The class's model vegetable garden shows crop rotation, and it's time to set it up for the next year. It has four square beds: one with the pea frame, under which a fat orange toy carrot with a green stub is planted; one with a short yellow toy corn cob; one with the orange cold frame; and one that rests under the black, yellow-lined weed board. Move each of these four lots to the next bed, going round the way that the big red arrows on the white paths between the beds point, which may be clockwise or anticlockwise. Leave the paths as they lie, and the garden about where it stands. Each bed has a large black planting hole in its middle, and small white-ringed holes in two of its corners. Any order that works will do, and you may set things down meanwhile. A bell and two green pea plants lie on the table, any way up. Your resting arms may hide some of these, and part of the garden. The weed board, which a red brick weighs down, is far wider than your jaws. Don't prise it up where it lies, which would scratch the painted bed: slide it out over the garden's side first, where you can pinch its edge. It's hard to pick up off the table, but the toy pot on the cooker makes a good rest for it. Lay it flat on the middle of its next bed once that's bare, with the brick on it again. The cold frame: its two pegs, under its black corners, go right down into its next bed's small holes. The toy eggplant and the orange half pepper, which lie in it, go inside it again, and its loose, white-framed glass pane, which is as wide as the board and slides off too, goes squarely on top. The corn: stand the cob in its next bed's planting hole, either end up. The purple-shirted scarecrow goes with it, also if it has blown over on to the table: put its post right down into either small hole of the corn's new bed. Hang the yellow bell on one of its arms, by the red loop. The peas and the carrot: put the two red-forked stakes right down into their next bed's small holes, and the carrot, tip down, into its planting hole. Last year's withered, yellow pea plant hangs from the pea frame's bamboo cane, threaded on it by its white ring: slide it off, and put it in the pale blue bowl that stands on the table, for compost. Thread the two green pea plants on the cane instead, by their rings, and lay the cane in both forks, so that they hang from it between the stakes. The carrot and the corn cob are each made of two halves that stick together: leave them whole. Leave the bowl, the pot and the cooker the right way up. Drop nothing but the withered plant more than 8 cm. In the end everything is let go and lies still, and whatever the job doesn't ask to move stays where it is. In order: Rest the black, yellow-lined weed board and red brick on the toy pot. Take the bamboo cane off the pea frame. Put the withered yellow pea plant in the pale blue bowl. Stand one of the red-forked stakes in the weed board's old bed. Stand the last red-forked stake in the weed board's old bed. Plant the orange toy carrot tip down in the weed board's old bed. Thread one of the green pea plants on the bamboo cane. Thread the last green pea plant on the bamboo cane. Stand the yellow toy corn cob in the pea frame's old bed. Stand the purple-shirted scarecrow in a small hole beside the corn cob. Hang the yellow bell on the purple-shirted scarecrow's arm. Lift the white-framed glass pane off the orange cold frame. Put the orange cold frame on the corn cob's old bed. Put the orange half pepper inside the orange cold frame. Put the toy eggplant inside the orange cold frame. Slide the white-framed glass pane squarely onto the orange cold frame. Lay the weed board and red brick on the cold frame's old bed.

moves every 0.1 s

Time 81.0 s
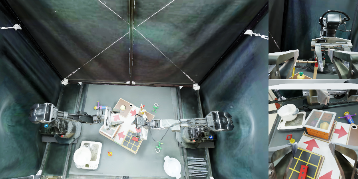C564 R497759305417556499493487401060 L487743323597475505498515599060

R501488500 L500487500
R502476500 L500475500
R525470501501499493500 L502462500500500505500
R548471501502498486500 L506458499501500510500
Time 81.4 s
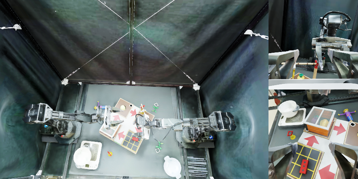C564 R503755304422563498493488401060 L487737323598481506497515599060

R566475502503498481500 L505480496501500521500
R573480504504498478500 L502504494502500530500
R576484505504498477500 L492516492502501534500
R576486505504497477500 L483518492502501535500
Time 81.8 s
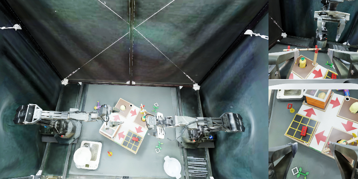C564 R529750304443582498495494400060 L486741320598519505493511599060

R575487505504497477500 L470515492502501535500
R575487505504498477500 L462513491502502535500
R567488505504498479500 L449508489502504535500
R558489504503498482500 L440506488501505535500
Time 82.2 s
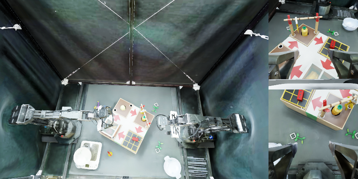C564 R555747306468595500497499400060 L470748317580561503492505600060

R543491503502498487500 L431500488501505534500
R531493502502498490500 L426497489501506533500
R516495501501499494500 L424492490501506531500
R505496501 L424489492501506529500
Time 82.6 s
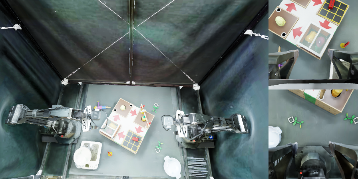C564 R566745306479598501498501400060 L442749314548588500497501600060

R500497500 L432487494501505524500
R498497500 L441487495501505520500
R498497500 L457488497500504515500
R498497500 L468490498500503511500
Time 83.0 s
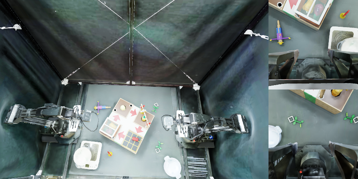C564 R566745306480598501498501400060 L423746313527596499501500600060

R498498500 L484492499500502505500
L495494500
L501495500
L502495500
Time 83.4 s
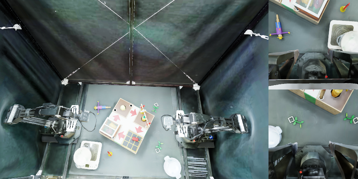C564 R565744306480598501498501400060 L419745313522598499502500600060

L503495500
L503495500
L502497500
hold
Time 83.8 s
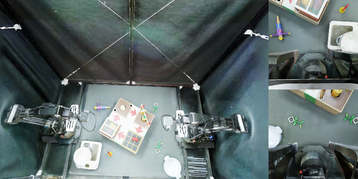C564 R565744306480598501498501400060 L419744313523597499503500600060

hold
hold
hold
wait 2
R489506500500503499490
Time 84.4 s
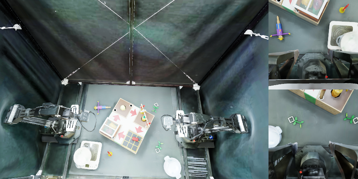C564 R565744306480598501498501400058 L419744313523597499503500600060

R477511499499506498490
R457521498499511496474
R444526498498515495478
R435530497498516494467
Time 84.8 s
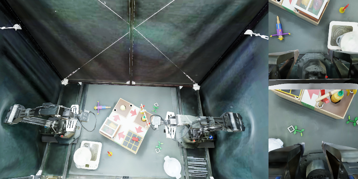C564 R550752305487599502485500401026 L419744313523597499503500600060

R433530497498517494477
R431528497498517496485
R431526497498517496495
R433528497498517496500
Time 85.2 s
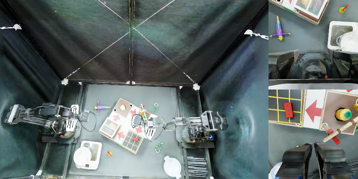C564 R525764305495600502464500407001 L419744313523597499503500600060

R437531497498516496500
R457538499498511498500
R476544500499507499500
R490538501499504500500
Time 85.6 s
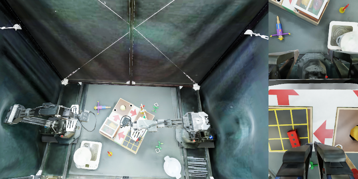C564 R510779304500600501454501411001 L419744313523597499503500600060

R498533502
R502518502
R503505503
R504498503
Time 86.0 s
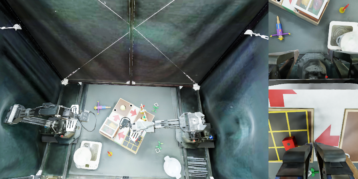C564 R510787303501600500454501411001 L419744313523597499503500600060

R503495502
R504496502
R504496503
R502495502
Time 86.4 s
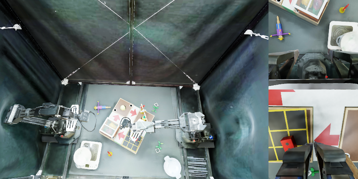C564 R510787303501600500453501412001 L419744313523597499503500600060

R501494502
R500495501
R500497502
R500498501
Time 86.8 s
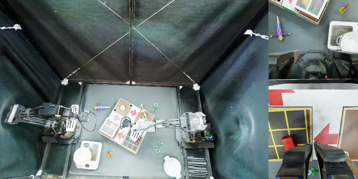C564 R511786304500600500453500412001 L419744313523597499503500600060

hold
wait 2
R500506501
R499512501
R500511501
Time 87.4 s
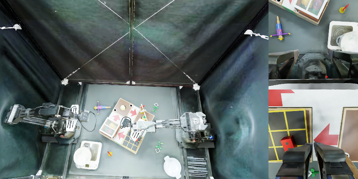C564 R510787304499600500453500412001 L419744313523597499503500600060

R500508501
R500506500
R501506500
R501506500
R501506500
R501505500
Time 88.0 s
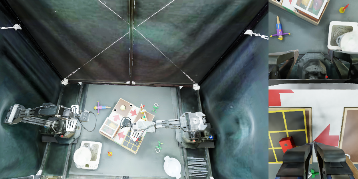C564 R510788304499600500452500412001 L419744313523597499503500600060

R500504500
hold
R500501500500500499540
R500500500500500499540
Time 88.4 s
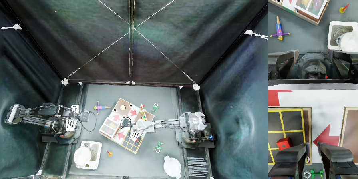C564 R511789304500600500452501412023 L419744313523597499503500600060

R500499500500500500540
R499500498500500500527
R498500496500500501514
R499500496500500501505
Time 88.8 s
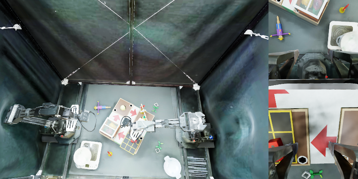C564 R511789305500600501452501413058 L419744313523597499503500600060

R500500497
R500500498
hold
R500500498
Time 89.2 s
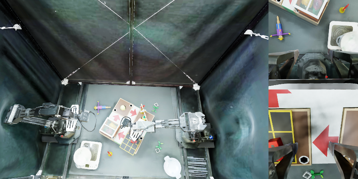C564 R510789304500600501452501412059 L419744313523597499503500600060

R499500497499500500500
R499500498
R499500498
hold
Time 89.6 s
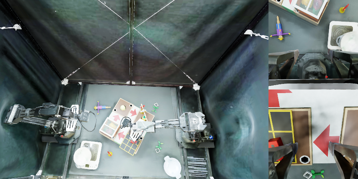C564 R510789304500600500451500413059 L419744313523597499503500600060

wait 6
R501488502 L506503503505508504500
R503476504 L511506506510516507500
R502452504 L521511510517529514493
R500431504 L528514512523538519493
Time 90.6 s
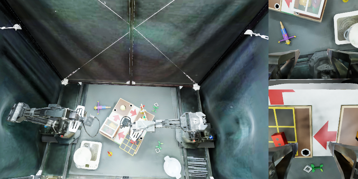C564 R511781303503600499452501412059 L424747315513599509530488595056

R505419505501500503500 L534516510525543523491
R512416506501499504500 L536516507525545525494
R532427506502493506500 L537515503525546526491
R550439507502489508500 L538514500525546526494
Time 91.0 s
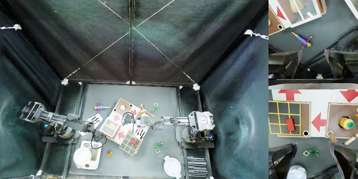C564 R517756304499600500458500409059 L438754317495593537582482554045

R565459507503485509500 L539513493524545527492
R575477507504484509500 L539512489524544528494
R577487507504483509500 L539512483525543529491
R576491506503483509500 L538512479525542530494
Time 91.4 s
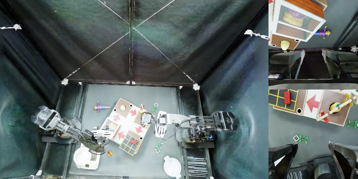C564 R542746305487599502479499402059 L452760312494574566599511498034

R567494505503485507500 L536513473526541531493
R559497505503487506500 L536514469527539531495
R545500504502491503500 L533516463528538531500
R534501504502494502500 L531517458529537532500
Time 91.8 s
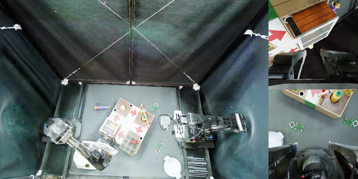C564 R562743305477597502496501400059 L465769299508548587574556463029

R518503504 L526519454531534531500
R507504504 L523521450532533531500
R502505503 L518524446534531530500
R500505503 L515524444535529529500
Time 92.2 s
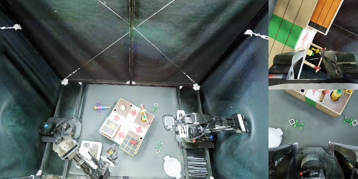C564 R565742306476597502498501400059 L473781281532519593526593472029

R500505503 L512522457532524524500
R500505503 L512518472528519519500
R500504503 L513508496517510510500
R500502501 L514500513507504503500
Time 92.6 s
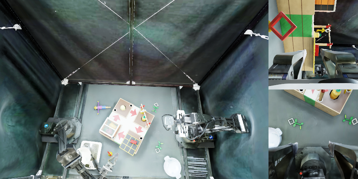C564 R565743306477597502497501400059 L477790271550501587501600498029

L509493515
L504492513
L501490508
L500490506
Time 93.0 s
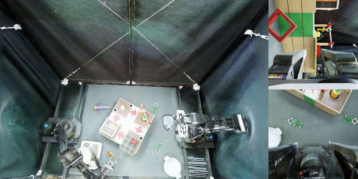C564 R565743306478597502497501400059 L479791273551501586501600499029

L499490506
L499489506
L500490505
L500491503
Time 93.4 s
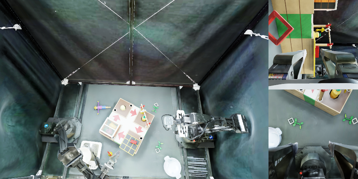C564 R565743306478597502497501400059 L479789274550500586501600500029

L500494502
L500496500
hold
hold
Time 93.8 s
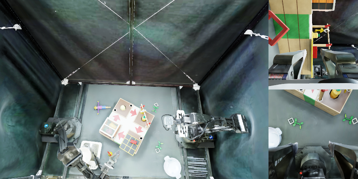C564 R565743306478597502497501400059 L479788275550500587502600499029

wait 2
L503500506
L506501513501499501500
L509500516
L510501516
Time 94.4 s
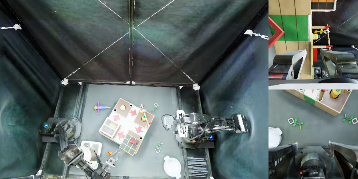C564 R565743306478597502497501400059 L481788279549499587501600500029

L509502514
L508502512500499500500
L505501505
L503502500
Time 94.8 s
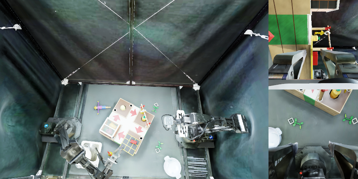C564 R565743306478597502497501400059 L483788283548499588501600501029

L502502497
L501502497
L501501496
L501502497
L501502497
L501502497
L500502497500501500472
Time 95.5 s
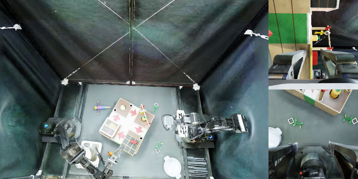C564 R565743306478597502497501400059 L483788282548499588502600500022

L500503498500502501472
L500502499500501500486
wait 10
L500491500
L500482500
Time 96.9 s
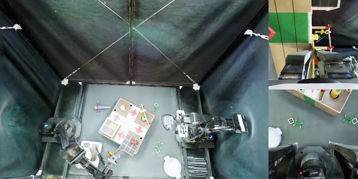C564 R565743306478597502497501400059 L483788282549499587501600500003

L500464501
L500446500
L498431501
L496421500
